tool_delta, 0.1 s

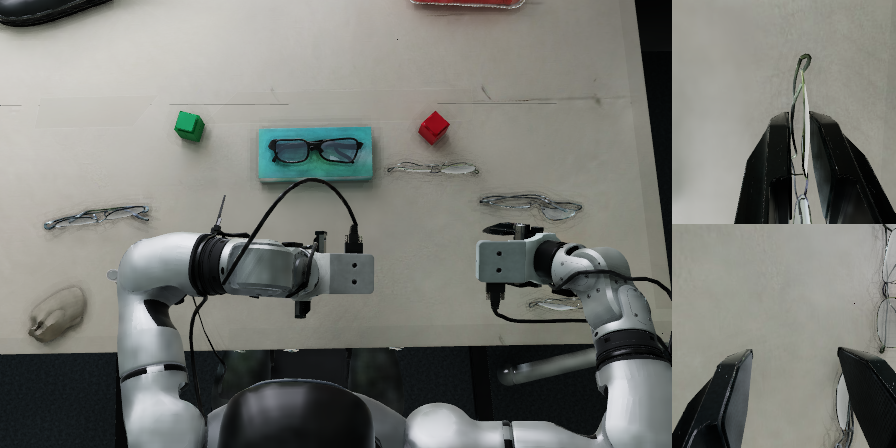R 222 770 108, -45 86 24, -1 -27 96, 47. L 1 790 75, 35 93 8, -1 9 -100, 10. Camera 861, 1 98 18, 100 -1 0

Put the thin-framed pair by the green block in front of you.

R469471484504495504499 L495508521497500499490
